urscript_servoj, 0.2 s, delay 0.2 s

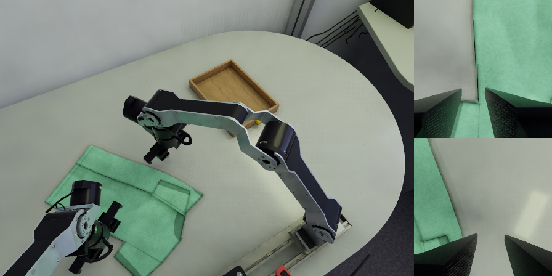R joints 32 130 107 -62 5 12, 396 -61 72, 10 -3 -99, 34 -94 6, 34. L joints -22 94 51 -41 -5 -58, 259 195 50, 9 5 -99, 57 -82 2, 30. Camera 50 14 733, 43 -25 -87, -50 -86 0
servoj([0.5668, 2.2639, 1.8738, -1.0804, 0.0909, 0.2078]) # right
rq_move(156) # right
servoj([-0.3882, 1.6463, 0.8836, -0.7208, -0.0941, -1.0200]) # left
rq_move(167) # left

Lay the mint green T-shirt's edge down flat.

servoj([0.4355, 2.2411, 1.8598, -1.0937, 0.0724, 0.1493]) # right
rq_move(152) # right
servoj([-0.3085, 1.7435, 0.9486, -0.7462, -0.0257, -0.9689]) # left
rq_move(165) # left
